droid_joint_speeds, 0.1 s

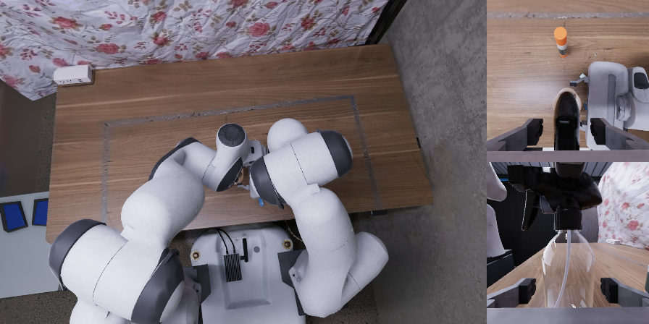R joints 29 39 -23 -142 105 85 -129, 374 -35 63, 8 99 -15, 100 -8 0, 78. L joints -12 4 -24 -145 3 148 9, 375 -20 170, 0 1 -100, -3 -100 -1, 56. Camera 75 -7 1195, 29 -4 -96, -15 -99 0

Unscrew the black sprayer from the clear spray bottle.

[0.03, 0.01, 0.05, 0.02, 0.06, 0.03, 0.01, 0.00, 0.00, 0.07, 0.01, -0.01, 0.05, 0.06, -0.04, 0.29]
